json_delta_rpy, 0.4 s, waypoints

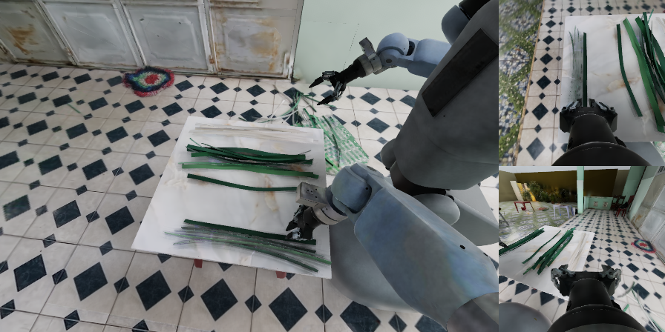R 302 -335 142, 79 21 -57, 27 -96 1, 103. L 370 189 47, 34 -1 -94, -4 -100 -1, 23. Camera 448 457 722, 7 -59 -80, -99 -13 0

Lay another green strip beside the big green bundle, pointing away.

{"left": {"position": {"x": -5.0, "y": -1.5, "z": -35.6}, "rotation": {"roll": -0.2, "pitch": 0.1, "yaw": -0.1}}}
